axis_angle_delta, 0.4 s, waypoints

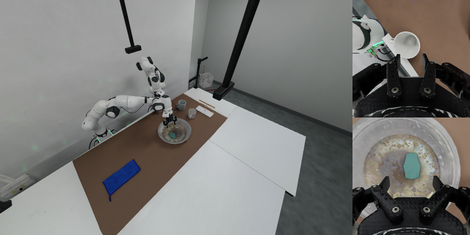R 579 130 149, 25 -6 -97, -27 -96 -1, 87. L 222 257 205, -15 10 -98, 82 -54 -18, 46. Camera 1180 -403 1127, -48 49 -72, 71 70 0

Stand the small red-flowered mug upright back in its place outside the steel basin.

right position: -0.1 -0.2 0.2; rotation: -0.47 -0.47 -0.75 0.2; gripper: 8.8
left position: 0.0 -0.1 -0.1; rotation: 0.10 0.99 -0.10 0.4; gripper: 4.6
